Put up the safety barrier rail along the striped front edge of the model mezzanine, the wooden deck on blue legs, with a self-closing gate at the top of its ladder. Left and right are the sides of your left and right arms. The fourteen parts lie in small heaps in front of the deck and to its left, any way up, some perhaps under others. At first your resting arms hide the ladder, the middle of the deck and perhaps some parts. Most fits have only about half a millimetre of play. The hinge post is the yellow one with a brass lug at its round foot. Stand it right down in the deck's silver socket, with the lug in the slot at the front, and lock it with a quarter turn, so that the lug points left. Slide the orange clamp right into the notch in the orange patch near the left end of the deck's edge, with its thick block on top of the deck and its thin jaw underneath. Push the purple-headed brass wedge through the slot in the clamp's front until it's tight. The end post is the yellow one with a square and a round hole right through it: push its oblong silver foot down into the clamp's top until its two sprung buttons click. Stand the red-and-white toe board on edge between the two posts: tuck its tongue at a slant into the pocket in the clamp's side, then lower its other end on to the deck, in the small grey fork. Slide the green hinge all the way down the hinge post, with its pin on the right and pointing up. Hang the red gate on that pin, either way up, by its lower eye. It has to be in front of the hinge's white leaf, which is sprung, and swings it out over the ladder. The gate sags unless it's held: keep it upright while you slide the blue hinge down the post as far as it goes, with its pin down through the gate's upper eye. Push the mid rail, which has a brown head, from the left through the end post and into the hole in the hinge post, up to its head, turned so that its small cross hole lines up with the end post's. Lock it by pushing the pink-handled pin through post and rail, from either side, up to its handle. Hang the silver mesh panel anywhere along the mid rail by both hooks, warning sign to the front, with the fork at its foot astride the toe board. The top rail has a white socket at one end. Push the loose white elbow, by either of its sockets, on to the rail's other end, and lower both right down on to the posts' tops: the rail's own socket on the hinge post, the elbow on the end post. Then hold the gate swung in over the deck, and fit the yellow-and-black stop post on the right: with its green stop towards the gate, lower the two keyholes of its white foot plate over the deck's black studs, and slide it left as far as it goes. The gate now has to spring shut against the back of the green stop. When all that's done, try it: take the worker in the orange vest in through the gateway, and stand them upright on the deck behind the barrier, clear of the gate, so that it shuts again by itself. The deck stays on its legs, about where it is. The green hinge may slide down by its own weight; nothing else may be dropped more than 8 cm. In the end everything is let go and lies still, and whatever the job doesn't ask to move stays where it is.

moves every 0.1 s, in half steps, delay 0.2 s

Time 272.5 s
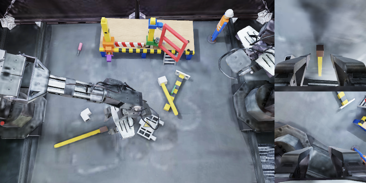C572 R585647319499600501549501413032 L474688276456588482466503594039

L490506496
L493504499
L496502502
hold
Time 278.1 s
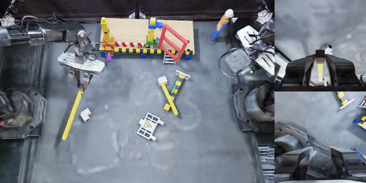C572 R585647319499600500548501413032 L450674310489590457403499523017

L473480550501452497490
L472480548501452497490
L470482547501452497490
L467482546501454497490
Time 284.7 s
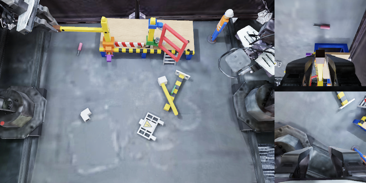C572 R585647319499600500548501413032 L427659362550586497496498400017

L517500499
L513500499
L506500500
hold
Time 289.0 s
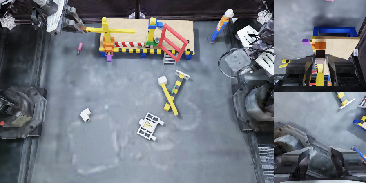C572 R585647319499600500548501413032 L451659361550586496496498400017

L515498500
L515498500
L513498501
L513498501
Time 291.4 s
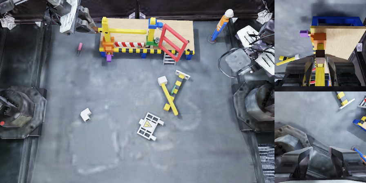C572 R585647319499600500548501413032 L462658361550586496496498400017

L504500500
L504500500
L504500500
L504498500
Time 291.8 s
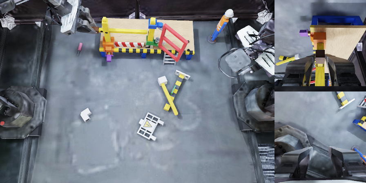C572 R585647319499600500548501413032 L463658361550586496496498400017

L506500500
L508498499
L511498500
L513500499
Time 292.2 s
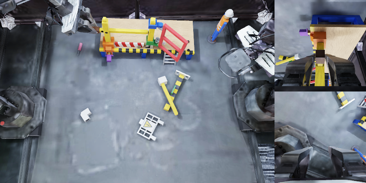C572 R585647319499600500548501413032 L463658361550586496496498400017

L517498499
L517500499
L519498499
L519498499
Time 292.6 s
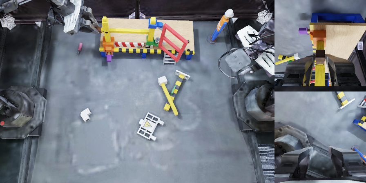C572 R585647319499600500548501413032 L465658361550586496496498400017

L513498499
L506498500
L506498498
L506498498
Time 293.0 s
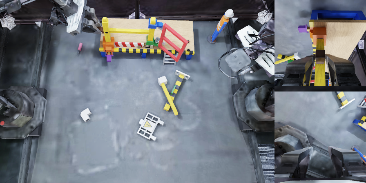C572 R585647319499600500548501413032 L467659361550586496496498400017

L506498498
L506498498
L500500500
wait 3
L502500499500500500524
L499500498500500500524
L500500500500500500519
L496502500
L494502500
L496502500
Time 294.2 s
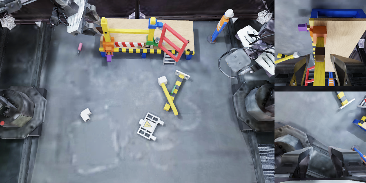C572 R585647319499600500548501413032 L468658361551586497496498400039

L496502500
L496502502
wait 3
L489480500
L479458502502500499500
L471440499505496491500
L469432493505494487500
L469436483507490475500
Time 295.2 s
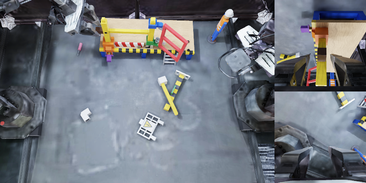C572 R585647319499600500548501413032 L466656360550586495496497400039

L471442473510488466500
L469446472514482462500
L469450472514478462500
L464456472515476463500
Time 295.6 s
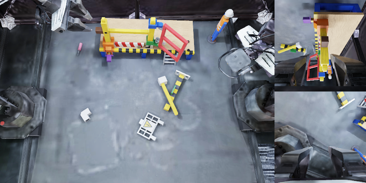C572 R585647319499600500548501413032 L461645357563578503501503400039

L461462475516474465500
L463472483517472467493
L465478489517470469493
L475480508514466472495
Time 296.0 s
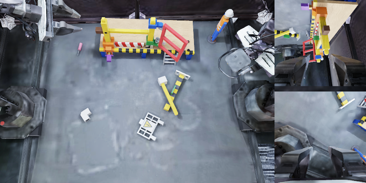C572 R585647319499600500548501413032 L454636352577561520516512402038

L482482525513464473500
L490486543510462476500
L496488552506460478500
L496498554499458483500
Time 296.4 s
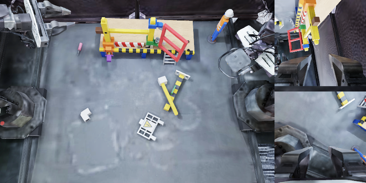C572 R585647319499600500548501413032 L450631355580544542538518409033

L492508553496458486500
L482524551492458490500
L476534547487456495500
L470546536482456499500
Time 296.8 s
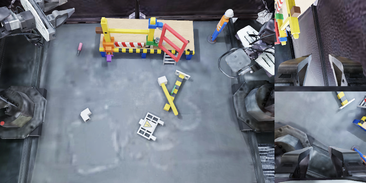C572 R585647319499600500548501413032 L448628364571533562561515422033

L467554529482458503500
L462566518479458507500
L459572511476460510500
L455578497473462513500
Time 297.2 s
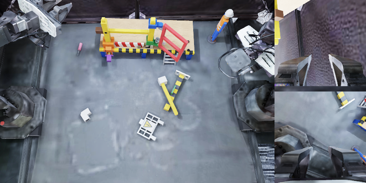C572 R585647319499600500548501413032 L442633371553538576580508440033

L454582489469464515500
L454584478468468518500
L454584472467470520500
L458582466466472523500
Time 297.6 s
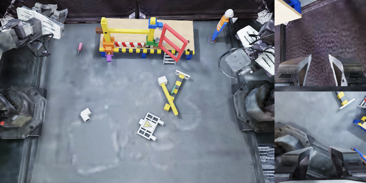C572 R585647319499600500548501413032 L434644371532551579591505459033

L459578465466472523500
L471568473464476524500
L480556482464478524500
L497546499463480520500
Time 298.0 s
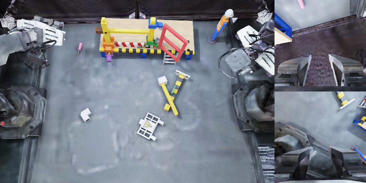C572 R585647319499600500548501413032 L427657366512569571596510475033

L511544511462482518500
L521544515460484514500
L525544518458484513500
L530548514457486511500
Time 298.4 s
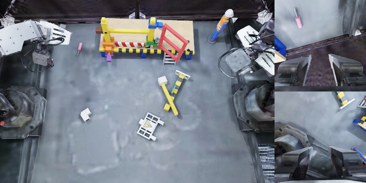C572 R585647319499600500548501413032 L427665366496584555597516482033

L531550511456488508500
L537552506454490504500
L540552503453492502500
L527534502470494502500
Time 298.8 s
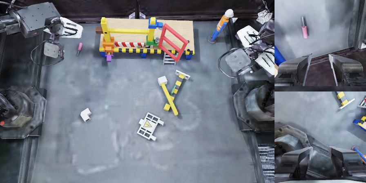C572 R585647319499600500548501413032 L432673368487594531597518484033

L524530501476496499500
L524530501477498497500
L523532499475498497500
L517524499481498497500
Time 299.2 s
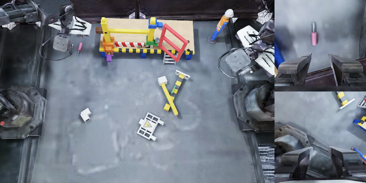C572 R585647319499600500548501413032 L437680368486598512597516483033

L508520499488500498500
L503520501
L500518500
L498518501
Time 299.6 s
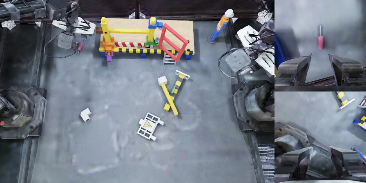C572 R585647319499600500548501413032 L440685368488599502598513482033

L497518499
L495520498
L493520494
L491514493
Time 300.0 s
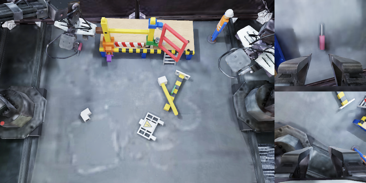C572 R585647319499600500548501413032 L441687369489599503598512482033

L491510493
L491508493
L492508492
L492508492
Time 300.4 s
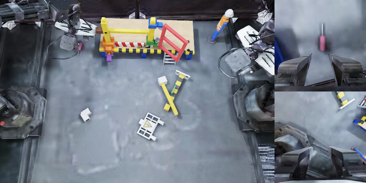C572 R585647319499600500548501413032 L441688369489599503598512482033

L492506492
L493504494
L495502498
hold
hold
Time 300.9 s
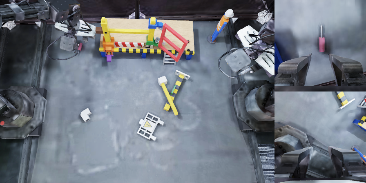C572 R585647319499600500548501413032 L440689369488599502598512482033

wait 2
L498506496
L497512497
L497514499
L498512501
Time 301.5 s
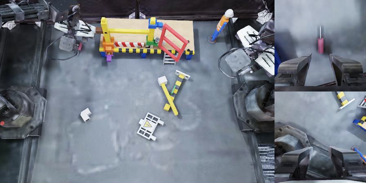C572 R585647319499600500548501413032 L439690368488599501598512482033

L498512501
L500514500
L498516501
L499518503
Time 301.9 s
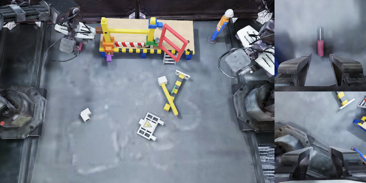C572 R585647319499600500548501413032 L439692368488599501598512482033

L497516503
L499516503
L499510503
L499504503
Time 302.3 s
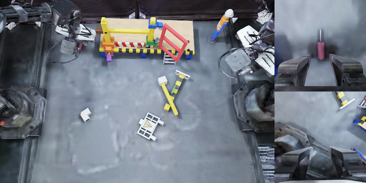C572 R585647319499600500548501413032 L439695368488599501597512481033

hold
L500500500
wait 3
L500500500500500500467
L500500500500500500467
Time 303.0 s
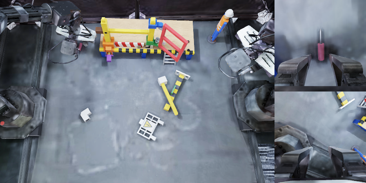C572 R585647319499600500548501413032 L439696368488599501597512481033

L500500500500500500481
L500500500500500500490
L501500502500500500490
L501500502500500500490
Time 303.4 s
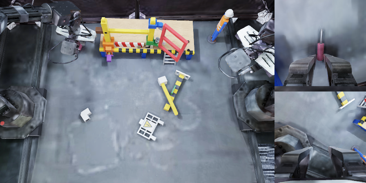C572 R585647319499600500548501413032 L439696368488599501597512481010

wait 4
L504476505504500498490
L508450510505500496490
L510430513507502495490
L511418517508502494490
L506436524517514493490
L502452530523526493490
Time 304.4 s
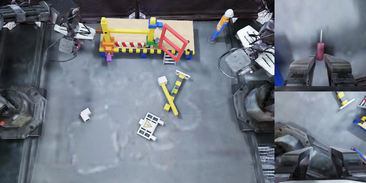C572 R585647319499600500548501413032 L438691368487599501597513481010

L501470534527536493490
L501480534529538492490
L504484531529538492490
L506484530529538492490
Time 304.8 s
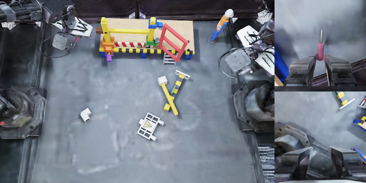C572 R585647319499600500548501413032 L438685372491599513594513468010

L509482527528538495490
L510482524528540495490
L515480520528540495490
L518476516528540495490
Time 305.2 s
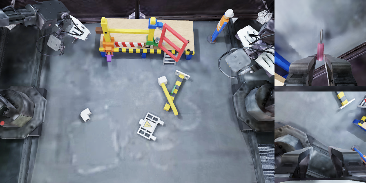C572 R585647319499600500548501413032 L439685377498595530584517449010

L520476511528542495490
L523474508528542495490
L526472504526542494490
L527472502526544496490
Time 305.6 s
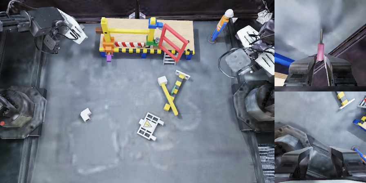C572 R585647319499600500548501413032 L441683379508590543571525434010

L526474496526542496490
L527472493526542494490
L529472486526544494490
L530472483526542494490
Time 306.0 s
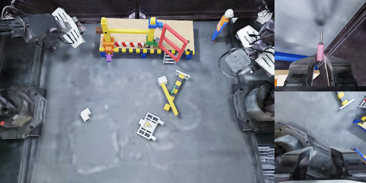C572 R585647319499600500548501413032 L445681379521583551553534422010

L530470479526542494490
L532470474524544496490
L532472467524544496490
L532472463524544494490
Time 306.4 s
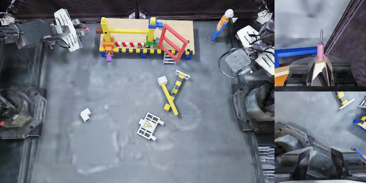C572 R585647319499600500548501413032 L449678375536575555534544417010

L532472456525544492490
L530472453525544492490
L529472449522542491490
L527474445523542493490
